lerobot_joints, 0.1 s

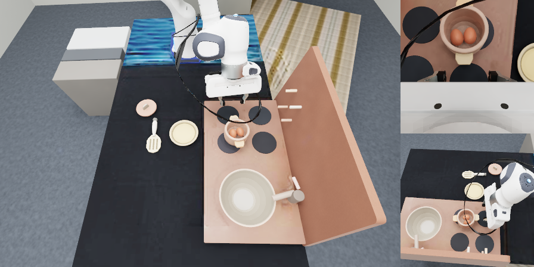R joints 2 12 14 -140 -62 172 -66, 490 198 160, 42 4 -91, 10 -99 1, 63. Camera 940 91 770, -46 -3 -89, 1 100 -4
{"j1.pos": 2.0, "j2.pos": 11.7, "j3.pos": 13.7, "j4.pos": -140.4, "j5.pos": -62.3, "j6.pos": 172.1, "j7.pos": -65.6, "grip.pos": 79}

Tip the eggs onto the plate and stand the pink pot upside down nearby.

{"j1.pos": 3.1, "j2.pos": 14.1, "j3.pos": 13.0, "j4.pos": -138.0, "j5.pos": -63.4, "j6.pos": 172.0, "j7.pos": -63.6, "grip.pos": 79}
